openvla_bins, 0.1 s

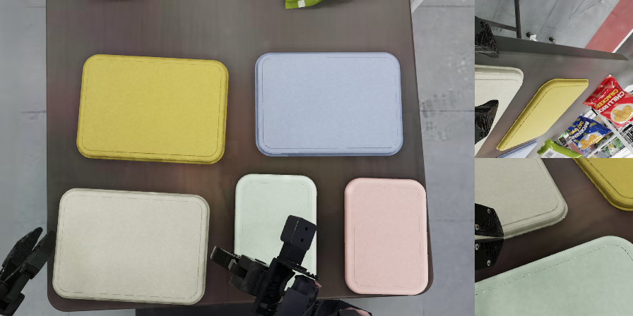R -39 188 960, -52 -15 84, 74 40 54, 2. L -381 147 959, 42 -77 48, 72 -3 -69, 54. Camera 851, 1 -10 -99

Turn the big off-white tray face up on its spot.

128 128 133 128 129 127 6 128 129 135 128 128 128 147
